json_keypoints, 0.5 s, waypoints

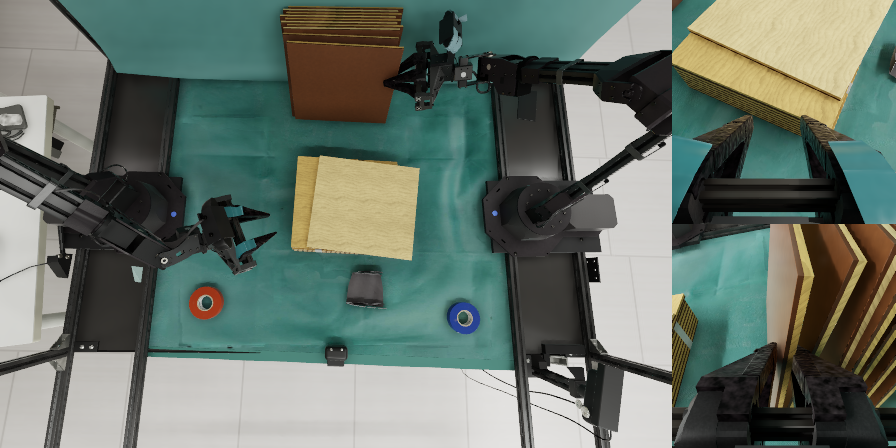R 287 -117 137, 5 95 -30, 98 -10 -15, 7. L -48 144 127, 34 -79 -50, -92 -39 -2, 37. Camera -162 16 794, 17 -2 -98, 0 -100 2
{"right": {"points": [280.9, -230.8, 173.0, 273.7, -115.2, 138.7, 300.7, -118.0, 134.5]}, "left": {"points": [-89.5, 239.4, 187.5, -74.3, 133.1, 126.9, -22.0, 155.2, 127.9]}}

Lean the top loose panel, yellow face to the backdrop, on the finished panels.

{"right": {"points": [274.9, -229.8, 169.9, 259.1, -113.6, 137.0, 300.7, -117.6, 130.1]}, "left": {"points": [-90.1, 239.8, 186.9, -75.2, 133.4, 126.2, -22.0, 156.0, 127.1]}}
